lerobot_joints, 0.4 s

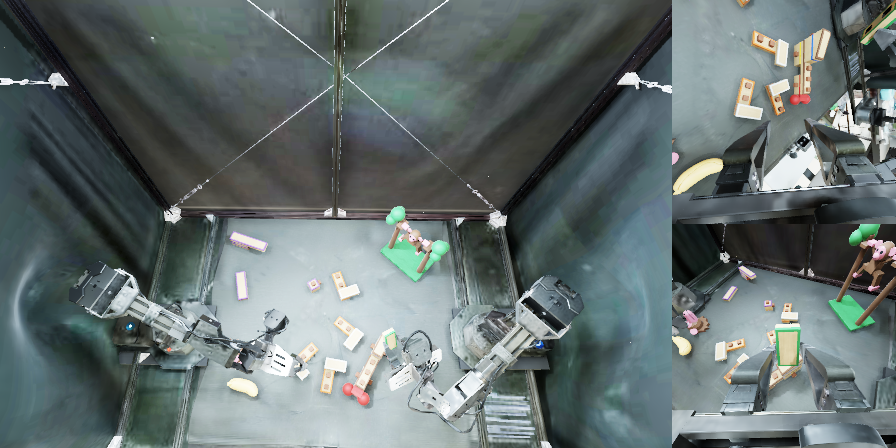R joints 43 -6 29 -58 89 121, -50 -150 220, 74 45 -50, 48 -87 -7, 30. L joints -23 -15 32 26 42 -107, -98 97 184, 6 -60 -80, -37 -75 54, 45. Camera -223 8 1241, 45 -1 -89, 1 -100 2
{"right_j1.pos": 43.1, "right_j2.pos": -6.2, "right_j3.pos": 29.1, "right_j4.pos": -58.3, "right_j5.pos": 88.6, "right_j6.pos": 121.2, "right_grip.pos": 49, "left_j1.pos": -23.1, "left_j2.pos": -14.8, "left_j3.pos": 31.6, "left_j4.pos": 25.5, "left_j5.pos": 42.4, "left_j6.pos": -107.2, "left_grip.pos": 74}

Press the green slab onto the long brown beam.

{"right_j1.pos": 32.8, "right_j2.pos": -7.7, "right_j3.pos": 23.1, "right_j4.pos": -30.2, "right_j5.pos": 84.7, "right_j6.pos": 128.0, "right_grip.pos": 0, "left_j1.pos": -23.4, "left_j2.pos": 0.0, "left_j3.pos": 30.9, "left_j4.pos": 44.5, "left_j5.pos": 39.5, "left_j6.pos": -89.4, "left_grip.pos": 75}
